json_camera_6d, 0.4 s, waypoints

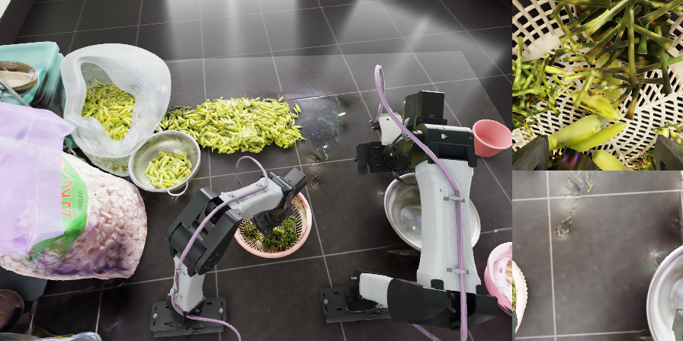R 291 -25 688, -2 7 100, 100 -8 2, 90. L 46 166 897, -3 49 87, 75 -56 34, 62. Camera 892, -2 -52 -86
{"right": {"position": [0.291, -0.025, 0.688], "rotation": [-0.083, -0.994, 0.066, 0.996, -0.081, 0.025], "gripper": 0.090}, "left": {"position": [0.046, 0.166, 0.897], "rotation": [-0.661, -0.661, 0.356, 0.750, -0.565, 0.344], "gripper": 0.062}}

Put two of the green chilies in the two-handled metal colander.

{"right": {"position": [0.291, -0.025, 0.688], "rotation": [-0.083, -0.994, 0.066, 0.996, -0.081, 0.025], "gripper": 0.090}, "left": {"position": [0.054, 0.136, 0.834], "rotation": [-0.600, -0.753, 0.270, 0.795, -0.523, 0.308], "gripper": 0.058}}
